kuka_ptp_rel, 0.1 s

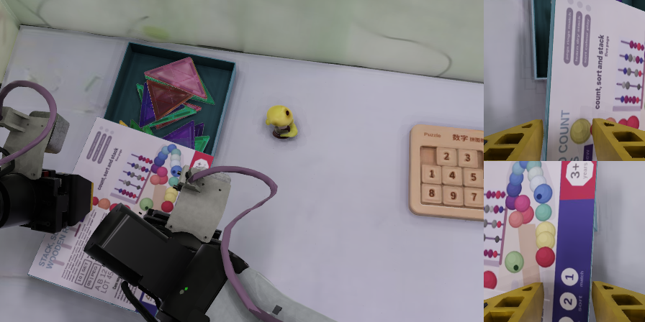R joints 64 99 63 -26 23 70, 233 101 81, 53 21 -82, -11 -95 -31, 34. L joints 18 71 43 -42 26 16, 263 238 96, 42 -33 -85, -12 -94 31, 35. Camera 56 -2 817, 35 4 -94, 11 -99 0

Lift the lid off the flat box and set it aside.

R: PTP_REL {A1 2.22, A2 -0.43, A3 -0.41, A4 -1.09, A5 1.00, A6 2.20}
R: GRIP(34.3)
L: PTP_REL {A1 1.92, A2 -2.54, A3 -1.56, A4 -2.16, A5 0.38, A6 2.07}
L: GRIP(34.3)
